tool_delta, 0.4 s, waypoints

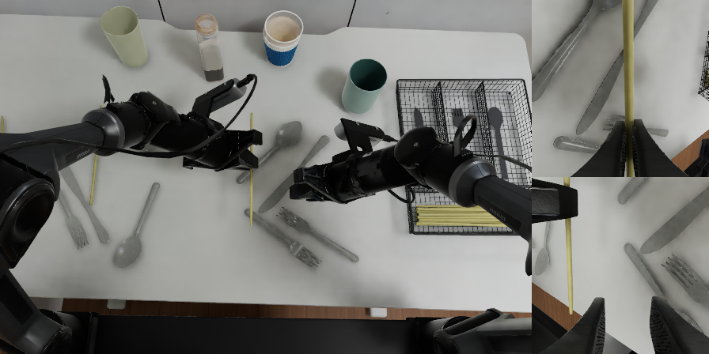R 78 716 228, -63 78 2, 78 62 6, 28. L -12 737 288, 67 74 1, 74 -67 0, 4. Camera 845, 2 94 33, 100 -2 0

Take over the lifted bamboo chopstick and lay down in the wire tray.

R508462518507499507501 L499503500498499500496
